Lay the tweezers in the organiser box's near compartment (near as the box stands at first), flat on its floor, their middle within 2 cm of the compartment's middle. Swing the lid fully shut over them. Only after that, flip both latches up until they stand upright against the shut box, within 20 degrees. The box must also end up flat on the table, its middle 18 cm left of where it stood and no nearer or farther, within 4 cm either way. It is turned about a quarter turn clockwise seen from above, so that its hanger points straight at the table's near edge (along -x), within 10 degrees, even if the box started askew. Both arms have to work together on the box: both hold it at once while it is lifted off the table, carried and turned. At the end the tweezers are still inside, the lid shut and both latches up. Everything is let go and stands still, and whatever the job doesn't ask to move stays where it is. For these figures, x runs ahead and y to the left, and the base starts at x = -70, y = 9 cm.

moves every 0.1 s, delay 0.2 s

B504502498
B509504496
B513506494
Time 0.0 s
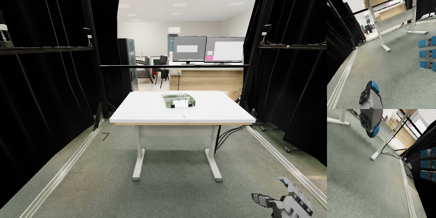C525 R622669364485571569401493485142e619639261 L392694338473539588596504528145e377645252 E500524

B517507493
B518508492
B519508492
B518509492
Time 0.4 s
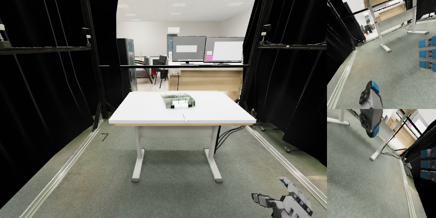C525 R624669364485571569401493485142e620639260 L393694338473539588596504528144e378645251 E500524

B518509492
B518509492
B518509491
B519508491
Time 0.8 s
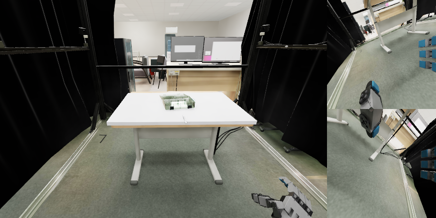C524 R625667366485571569401493486142e621637263 L395692342474539588596504527144e379643255 E500524

B519508491
B519508491
B519509491
B518509492
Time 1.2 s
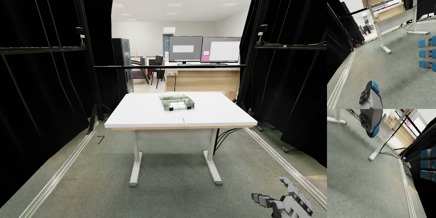C524 R624668364484571569402493484142e622638261 L394693335472539587596504529144e380644249 E500524

B518509492
B518509492
B518509492
B519509491
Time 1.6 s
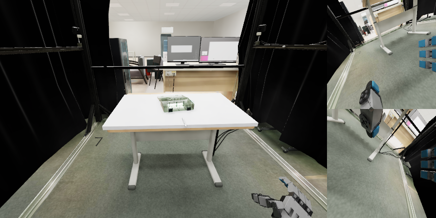C524 R624669363484571569401493484142e621639260 L394694336472539588596504528144e380645249 E500524

B519509491
B519509491
B519509491
B518508491
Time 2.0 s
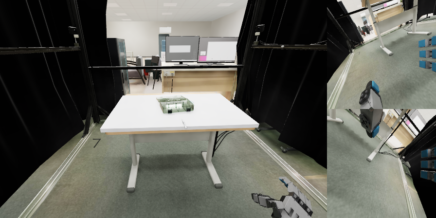C525 R624671367483571569402493483142e623641263 L394696336471539587595504529144e381647250 E500524

B518508491
B518508491
B518509491
B518509491
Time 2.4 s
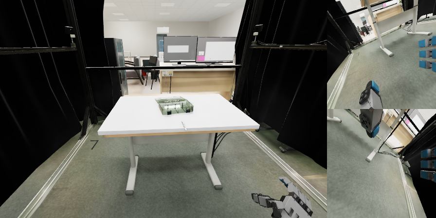C525 R622668361485571569401493486142e617638258 L391693337474539588596504527144e375644251 E500524

B518509492
B519509492
B519509492
B519509491
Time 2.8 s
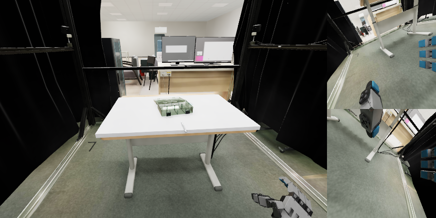C524 R625669361485571569401493485142e621639258 L395694336473539588596504527144e380645249 E500524

B519509491
B518509491
B514507493
B509505496
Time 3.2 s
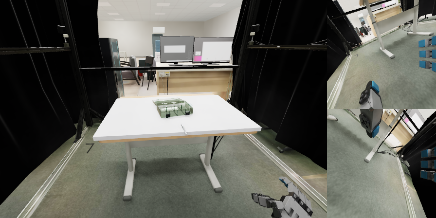C525 R620668361485571569401493486142e615638258 L389693338474539588596504527144e373644251 E500524

B505503497
hold
hold
hold
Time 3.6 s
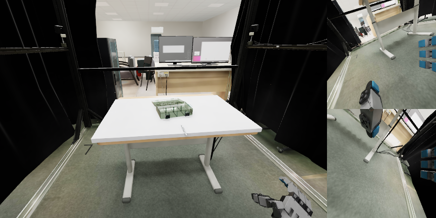C525 R623669363484571569401493485142e620639260 L393694337473539588596504528144e378645250 E500524

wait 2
R495497498499498499500 L502495500499499499500
R490495496498497498500 L505490500498498498500
R489494496498497499500 L506488501498497497500
R489494496498496499500 L506487501498497497500
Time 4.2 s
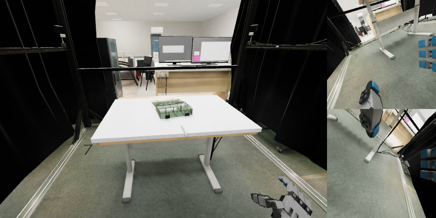C525 R620668362484573567402494482142e622639259 L394691336471542586595503530144e379645251 E500524

R489494495498496498500 L505487501498498498500
R489494495498497498500 L505488502498498498500
R489494496499497499500 L506488502498497497500
R492495497499497499500 L505491501499498498500
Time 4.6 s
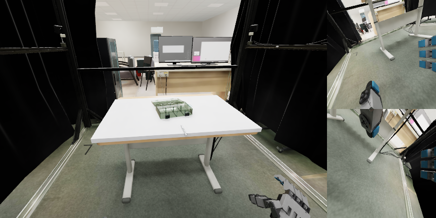C525 R616665360482575564403496478141e625639257 L396687336470546584594501533144e381645252 E500524

R492495497498497499500 L504491501499498498496
R490494496498497499500 L505488500498497497500
R489494496498496498500 L506487501498497497500
R489494496498496498500 L506488501498498498500
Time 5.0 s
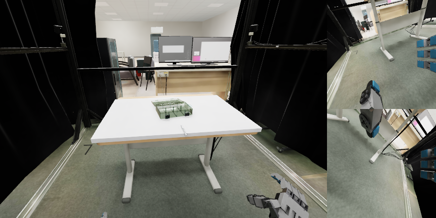C525 R612663359481577561404497473141e627639256 L398682337469550581593498537136e383645253 E500524

R489494495499497499500 L505488501498498498500
R488494495499497499500 L505487501498497497500
R488494496498496498500 L506487502498497497500
R492495497498497499500 L504491501
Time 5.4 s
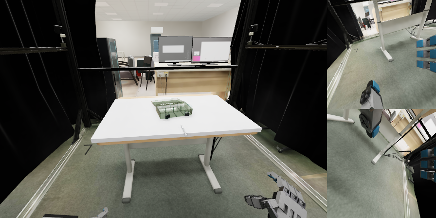C525 R607660357480579558405499468141e629639255 L400677337467554578591496541137e386645255 E500524

R492495497498497499500 L504491501499498498500
R490494496498497498500 L505489501498497498500
R489494496499497498500 L506488501498498498500e500499503
R488494496499496499500 L506488501498498497500e498500502
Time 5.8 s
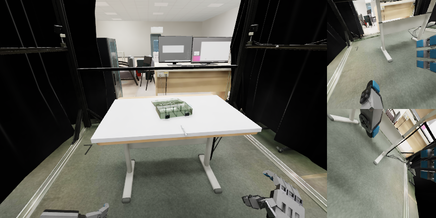C525 R603658355479581554407500464141e630639255 L402672337466557575589494544137e388645257 E500524

R489494496498496499500 L505488501498497497500
R489494495498497498500 L505487501498497498500
R489494495498497498500 L506487501498498498500
R491496497498497499500 L504491501499498498500
